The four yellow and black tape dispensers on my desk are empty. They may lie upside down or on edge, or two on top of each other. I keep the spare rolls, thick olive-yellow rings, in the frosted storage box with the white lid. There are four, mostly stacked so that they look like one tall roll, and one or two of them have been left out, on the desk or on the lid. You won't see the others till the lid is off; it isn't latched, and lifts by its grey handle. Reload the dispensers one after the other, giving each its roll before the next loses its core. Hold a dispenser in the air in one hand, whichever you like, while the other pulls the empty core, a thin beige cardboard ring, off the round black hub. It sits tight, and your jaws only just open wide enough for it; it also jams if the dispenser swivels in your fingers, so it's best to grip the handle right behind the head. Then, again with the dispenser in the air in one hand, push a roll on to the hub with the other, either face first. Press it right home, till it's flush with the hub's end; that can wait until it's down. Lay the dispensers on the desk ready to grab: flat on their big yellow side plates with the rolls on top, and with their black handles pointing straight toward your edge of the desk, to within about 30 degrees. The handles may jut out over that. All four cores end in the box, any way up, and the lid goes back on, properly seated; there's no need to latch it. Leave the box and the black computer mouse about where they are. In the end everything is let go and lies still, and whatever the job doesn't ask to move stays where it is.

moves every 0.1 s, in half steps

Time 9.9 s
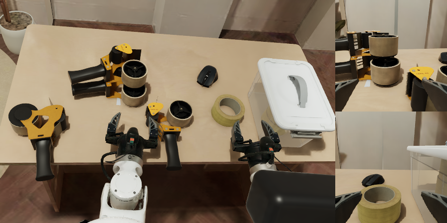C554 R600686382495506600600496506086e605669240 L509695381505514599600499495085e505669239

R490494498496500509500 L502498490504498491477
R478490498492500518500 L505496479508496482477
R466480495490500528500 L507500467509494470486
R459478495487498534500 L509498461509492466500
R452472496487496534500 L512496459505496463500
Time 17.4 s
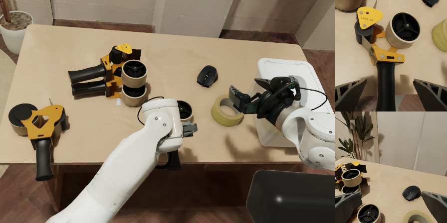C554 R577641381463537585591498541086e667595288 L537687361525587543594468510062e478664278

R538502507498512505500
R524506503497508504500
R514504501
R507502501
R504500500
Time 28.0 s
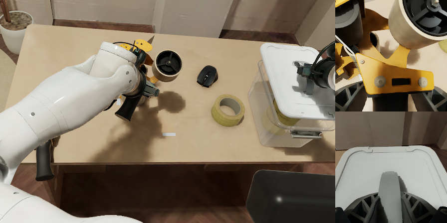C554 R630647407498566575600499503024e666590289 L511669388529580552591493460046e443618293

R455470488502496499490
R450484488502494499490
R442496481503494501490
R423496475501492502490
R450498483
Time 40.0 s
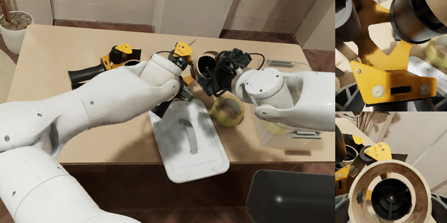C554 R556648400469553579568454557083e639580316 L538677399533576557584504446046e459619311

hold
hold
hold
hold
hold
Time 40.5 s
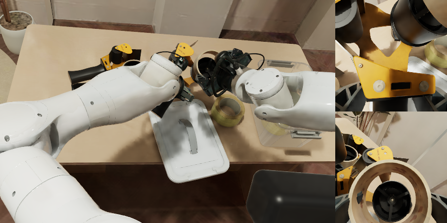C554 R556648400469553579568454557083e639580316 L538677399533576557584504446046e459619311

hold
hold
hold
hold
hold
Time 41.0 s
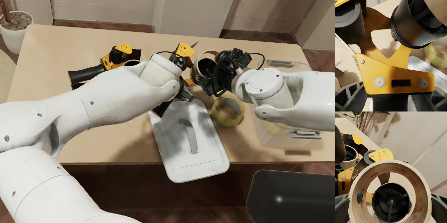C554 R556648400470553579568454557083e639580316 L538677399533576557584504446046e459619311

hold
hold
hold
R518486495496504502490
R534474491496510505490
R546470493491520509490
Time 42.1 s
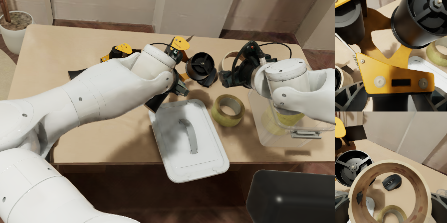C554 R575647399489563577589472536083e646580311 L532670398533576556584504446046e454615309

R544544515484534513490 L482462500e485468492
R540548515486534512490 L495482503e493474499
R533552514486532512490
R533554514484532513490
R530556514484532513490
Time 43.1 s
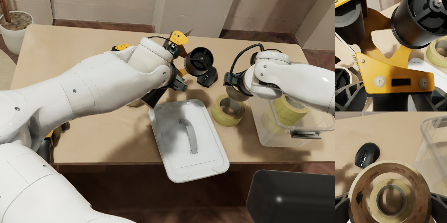C554 R591674405513582555598497481083e637593320 L531666398533576557584504446046e453610308

R513564507485532510490
R510564506485532510490
R505538504490520507490
R504534503496510505490
R501536502499506503490
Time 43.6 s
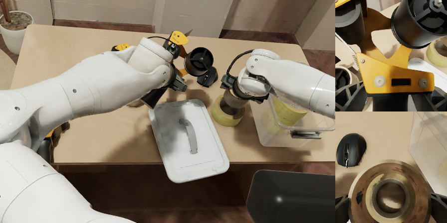C554 R593685406517588545593501463083e631600324 L531666398533576557584504446046e453609308

R499544498496506502490 Le499484503
R499534498 Le499484503
R500528500
R500524500
R502520499
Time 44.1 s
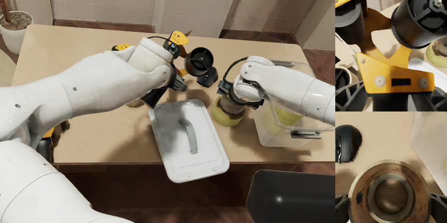C554 R592692406517589543592501462083e629603324 L531666398533576556584504446046e453608309

R500518500
R500518500
R499520498
R502516499
R500510500500500500514
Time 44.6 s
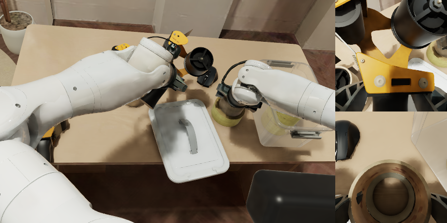C554 R592695406517589543592501461083e628605325 L531666398533576557584504446046e453607309

R500506500 Le501488502
R500504500 Le501488502
hold
hold
hold
hold
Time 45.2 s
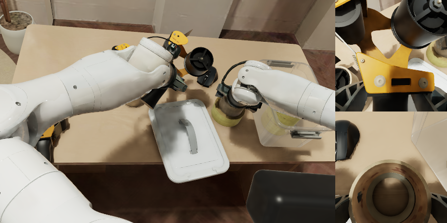C554 R592696406517589543592501461085e628605325 L531666398533576557584504446046e453606309

hold
hold
hold
hold
R500474500
R500448500
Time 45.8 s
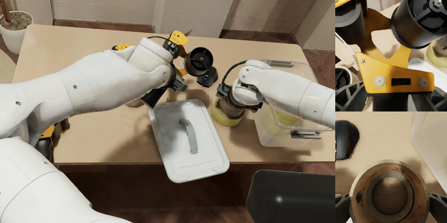C554 R593693406518589543592500461085e629604324 L531666398533576557584504446046e453606309

R505418502501502502460
R511406499501502502460
R534402496502502499460
R550404492500502500460
R567414489500504500460
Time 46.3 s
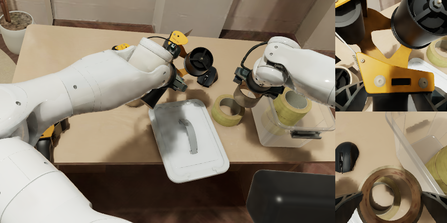C554 R601672404519589542591500459083e638594319 L531666398533576557584504446046e453606309

R573420488
R572438487501504502490
R571450489
R564458489
R564464489501502497490
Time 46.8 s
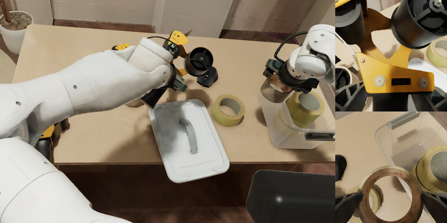C554 R619659401519589542590501457083e650589310 L531666398533576557584504446046e453606309

R567468489
R566472488500502500490
R570480487500504500490
R568486487
R568490487502502499490
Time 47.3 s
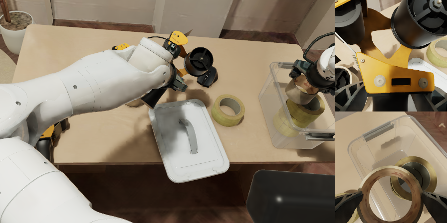C554 R636654398521589541589500455083e657588302 L531666398533576557584504446046e453606309

R561504488
R551518489500502500490
R542522489
R536520492
R524512494
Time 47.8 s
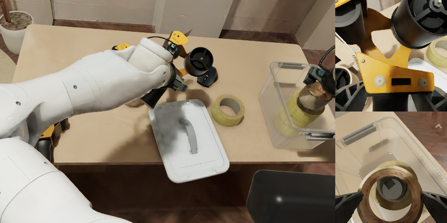C554 R647658396522588542589500454083e661590297 L531666398533576557584504446046e453606309

R512516496500502500490
R506518499
R507520496
R505516497
R505514497
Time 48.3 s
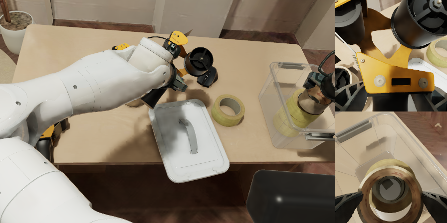C554 R649662396522588542589500454083e662591296 L531666398533576557584504446046e453606309

R505514497
R506514499500502500490
R504510500
R502504499
hold
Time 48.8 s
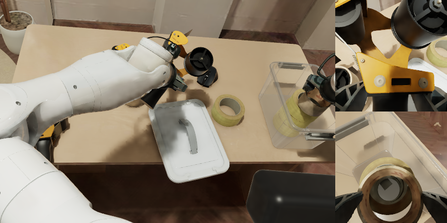C554 R650664395522588541588500453083e662592296 L531666398533576557584504446046e453606309

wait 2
R508508489498510501490
R516514480498518501490
R524524469500526500490
R530528463500532500490
R520524469496520500490
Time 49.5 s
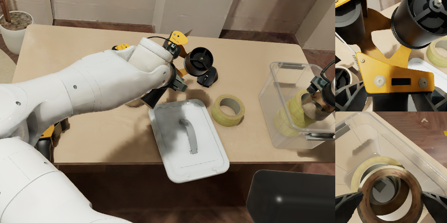C554 R654666392529587539578503437083e663593295 L531666398533576557584504446046e453606309

R519536467493514499490
R520548465493516499490
R522554461491516500490
R520554460488512499490
R515562460487506500490
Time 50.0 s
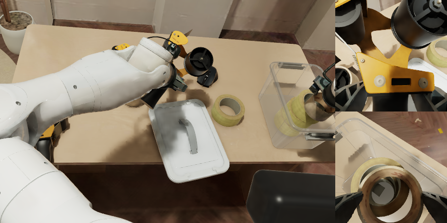C554 R656665392532586540572506430083e663593295 L531666398533576557584504446046e453606309

R513570461487504500490
R513576461486504499490
R513582461486504499490
R515588460485502501490
R515594460485502501490
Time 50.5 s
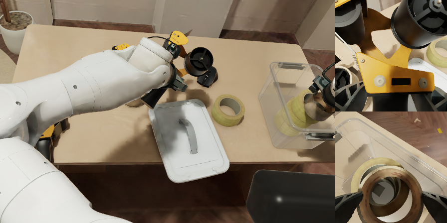C554 R656666392532586539571505430083e663593295 L531666398533576557584504446046e453606309

R515596460487502500490
R515596460487502500490
R515596460487502500490
R515596460487502500490
R515596460487502500490
R515596460487502500490
R515596460487502500490
R515596460487502500490
R515596460487502500490
R515596460487502500490
R515596460487502500490
R515596460487502500490
R515596460487502500490
R515596460487502500490
R515596460487502500490
R515596460487502500490
R500500500500500500490
hold
R498496492
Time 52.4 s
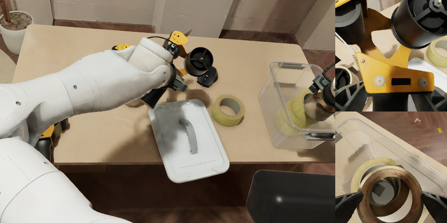C554 R655665392532586539571505430083e663593295 L531666398533576557584504446046e453606309

R498496492
R499500494
hold
hold
R499470498
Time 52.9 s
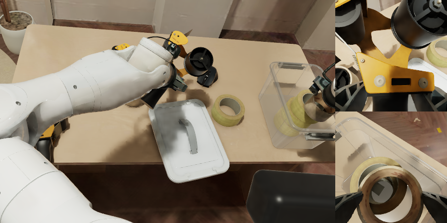C554 R655665391533586538571504430083e663593295 L531666398533576557584504446046e453606309

R499440498
R481410510502494499490
R460400514502488499490
R439430521503486501490
R430462521503490501490
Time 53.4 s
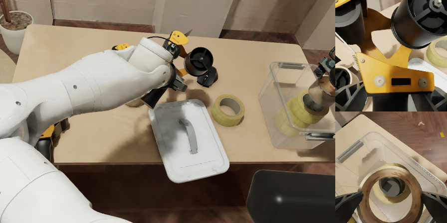C554 R647648393530586540575504434083e661588296 L531666398533576557584504446046e453606309

R427482516499490498490
R452486512502494499490
R453496514502494499490e481482519
R442504515500492500490e474480528
R428508518499490498490
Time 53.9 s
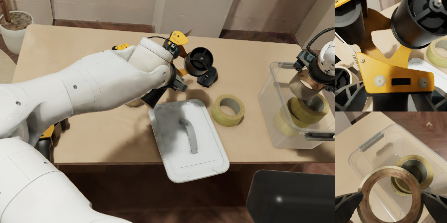C554 R632647397528586542580504440083e655584303 L531666398533576557584504446046e453606309

R456504512
R454514511500494500490
R447520515500492500490
R430526517500490500490
R456516512
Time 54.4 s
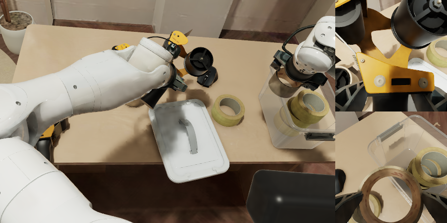C554 R618651400526586544583503445083e649584310 L531666398533576557584504446046e453606309

R458520511500494500490
R449528516500492500490
R434538517499490498490
R458524511500494500490
R462530509500494500490
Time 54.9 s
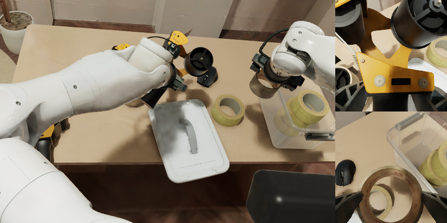C554 R606658403523586545587502450083e642586316 L531666398533576557584504446046e453606309

R459540513500492500490
R445552511499490498490
R468534508
R473540505500494500490
R473552510500492500490
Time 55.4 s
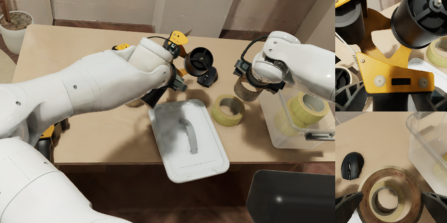C554 R597668405521586547590502456083e636591321 L531666398533576557584504446046e453606309

R466568504497490499490
R480544504
R494540501
R497542504502498499490
R497548499
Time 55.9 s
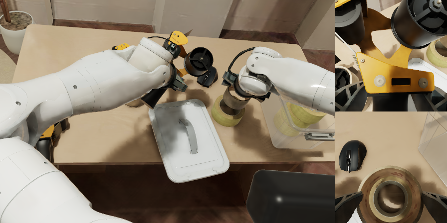C554 R593681406519586547592501460083e632596323 L531666398533576557584504446046e453606309

R498538501
R500524500
R500520500
R501518502
R500518500
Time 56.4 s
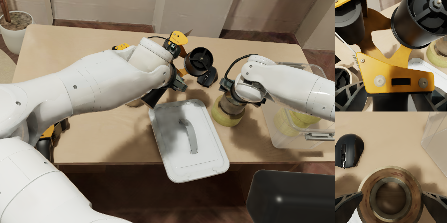C554 R593687406519586547592501460083e630599324 L531666398533576557584504446046e453606309

R500514500
R498514501
R501514502
R501512502
R501506502500498500514
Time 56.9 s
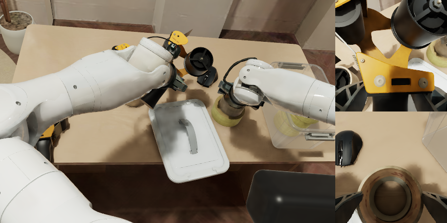C554 R593690406519586547592501461083e630601324 L531666398533576557584504446046e453606309

hold
hold
hold
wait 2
R500474500
R500448500
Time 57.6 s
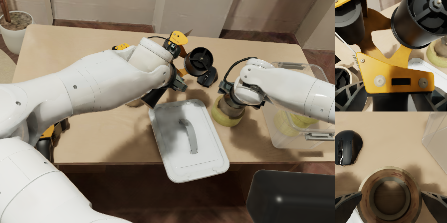C554 R593688406519586547592501461085e631600324 L531666398533576557584504446046e453606309

R497432504
R496434502
R515440499502490499460
R534442496503480496460
R555452493503478494469
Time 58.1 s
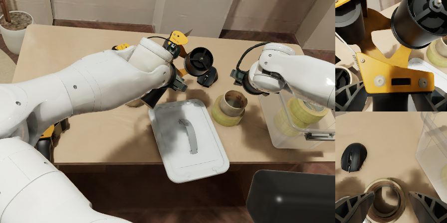C554 R598673405516585550595499470048e638592319 L531666398533576557584504446046e453606309

R560462489503476494488
R565468486502476495500
R541480492501486497500
R542484494504486498500
R549484490503478496500
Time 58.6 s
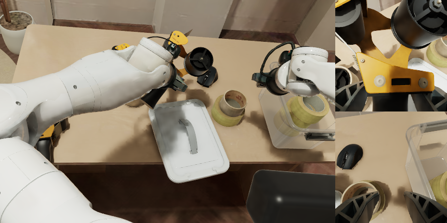C554 R611667403510584554599496488041e650588310 L531666398533576557584504446046e453606309

R564484489502482495500
R539486493503488496500
R530494493502490499500
R527498495501488497500
R530498493501492497500
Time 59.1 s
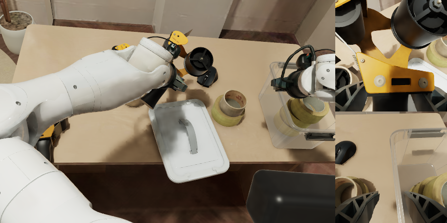C554 R622665401506583556600493500041e657588302 L531666398533576557584504446046e453606309

R522498495502492499500
R517498498502494499500
R512502498500496500500
R508504498500494500500
R512508498501494497500
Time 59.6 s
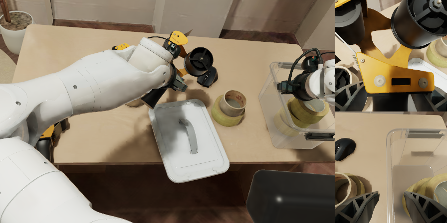C554 R625666401503582557600492506041e660589299 L531666398533576557584504446046e453606309

R512510498
R508506498
R504504498
hold
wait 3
R498518508500498500500
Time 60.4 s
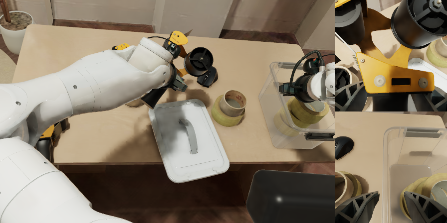C554 R626667401503582557599491507041e660589298 L531666398533576557584504446046e453606309

R495536516
R496544518
R498538517
R500530513
R499518507
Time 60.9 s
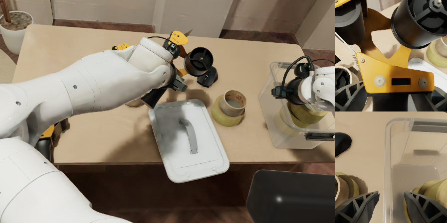C554 R626676404503582557599491507041e657592303 L531666398533576557584504446046e453606309

R499514507
R498514508
R499516507
R498514505
R499512507
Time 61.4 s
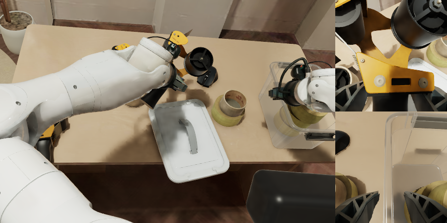C554 R625679406503582557599491507041e656593305 L531666398533576557584504446046e453606309

R498512508
R498508505
R498504501500498500460
R501502502500498500460
R501500502500500500474
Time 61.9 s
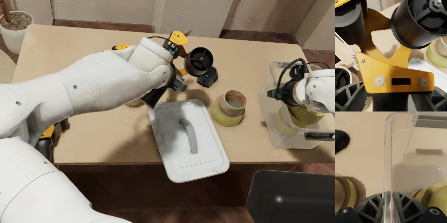C554 R625680407503582557599491508011e655594306 L531666398533576557584504446046e453606309

R499500498500500500490
R499500498500500500490
R497500499500500500490
R487500500
R476500502
R466500500
R460500501501500502490
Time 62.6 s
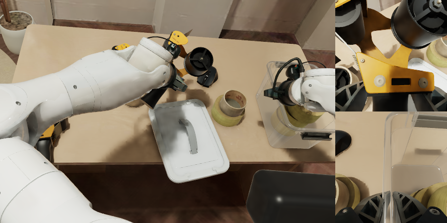C554 R622680407504582557599491506011e654594307 L531666398533576557584504446046e453606309

R464500501
R469500501
R473502501
R481502499
R481500499
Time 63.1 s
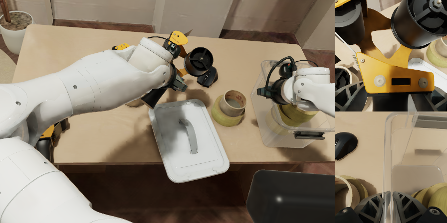C554 R617680408504581558599491506011e652594309 L531666398533576557584504446046e453606309

R481500499
R477500499
R478500501
R484502500498500501526
R488502499498500501526
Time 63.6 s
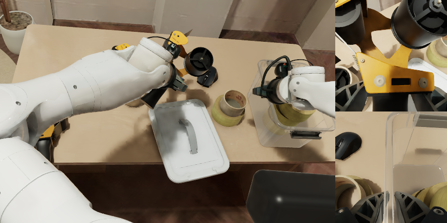C554 R613681407504582557599491506024e650594311 L531666398533576557584504446046e453606309

R496500500500500500520
hold
hold
hold
R499470494
R498444483
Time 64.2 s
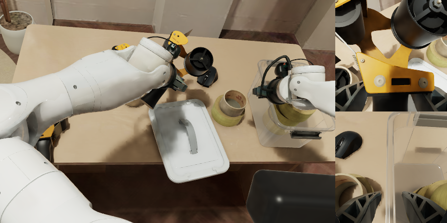C554 R613678406504582557599491506036e651593309 L531666398533576557584504446046e453606309

R506420477501506502500
R515416472499512503500
R537436480498518505500
R556458486498522505500
R567474485496524505500
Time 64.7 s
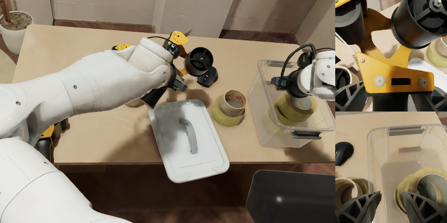C554 R622663400510584554599494491036e657588302 L531666398533576557584504446046e453606309

R565478486496524505500
R570482490498524505500
R572486491498524505500
R572492491496526505500
R568496491496524505500
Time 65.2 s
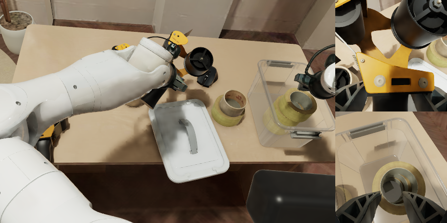C554 R639661397517586547595498470036e661588297 L531666398533576557584504446046e453606309

R560498493497520504500
R541498496499514503500
R532502497498510501500
R529504496498510501500
R529506496498510501500
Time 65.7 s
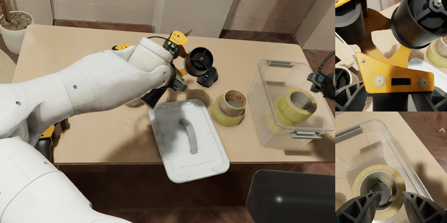C554 R649661396520587544591499460036e662588295 L531666398533576557584504446046e453606309

R523506497498508501500
R516506496498506501500
R514510497498506501500
R512512498498506501500
R512514498498506501500
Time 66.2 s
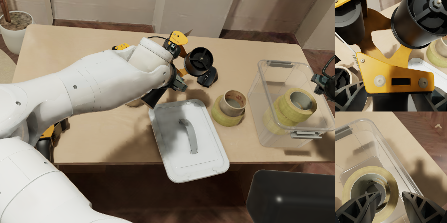C554 R652663395522588542589500455036e662589295 L531666398533576557584504446046e453606309

R510514497498506501500
R508510498
R504506498
hold
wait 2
R504522500
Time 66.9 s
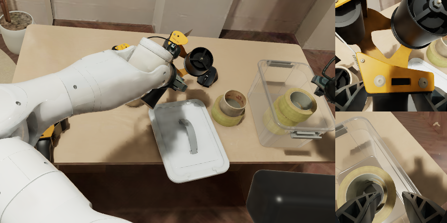C554 R653665395522588541588500453036e662590296 L531666398533576557584504446046e453606309

R504542500
R505550497
R504542498
R504532500
R503526501
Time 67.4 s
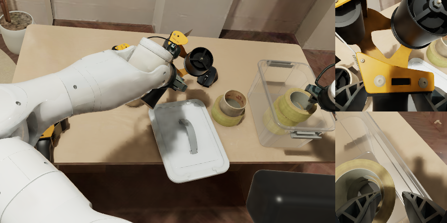C554 R654675395522589541588500453036e661592297 L531666398533576557584504446046e453606309

R503520501
R500518500
R500516500
R500516500
R503514501
